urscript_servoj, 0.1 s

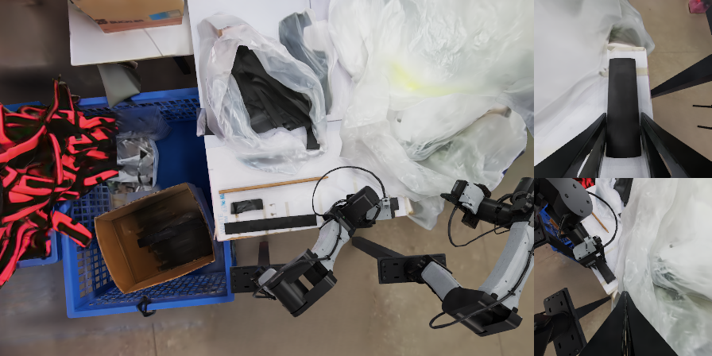R joints -38 79 70 -89 -42 -101, 222 -263 967, 33 59 -74, 86 -50 -2, 0. L joints -51 102 46 0 21 28, 198 -112 782, 5 -63 -78, -100 -8 0, 44. Camera 258 215 2019, 4 -1 -100, -6 -100 1
servoj([-0.6691, 1.3866, 1.2252, -1.5522, -0.7255, -1.7598]) # right
rq_move(255) # right
servoj([-0.8892, 1.7797, 0.8033, -0.0057, 0.3676, 0.4865]) # left
rq_move(141) # left

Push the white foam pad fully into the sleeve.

rq_move(166) # left
